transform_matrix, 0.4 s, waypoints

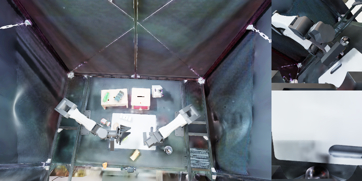R -126 -225 14, 1 0 -100, 100 7 1, 48. L -86 17 165, 1 -100 -8, -62 6 -78, 42. Camera -277 -31 1345, 39 1 -92, 2 -100 0
right matrix: -0.072 0.997 0.010 -0.126 0.997 0.072 -0.005 -0.225 -0.005 0.009 -1.000 0.014; gripper: 0.048
left matrix: -0.787 -0.617 0.012 -0.086 -0.060 0.058 -0.997 0.017 0.615 -0.785 -0.082 0.165; gripper: 0.042

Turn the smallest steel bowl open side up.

right matrix: -0.068 0.998 0.005 -0.125 0.998 0.068 -0.001 -0.225 -0.001 0.005 -1.000 0.036; gripper: 0.034
left matrix: -0.786 -0.618 0.011 -0.086 -0.060 0.058 -0.997 0.017 0.615 -0.784 -0.082 0.165
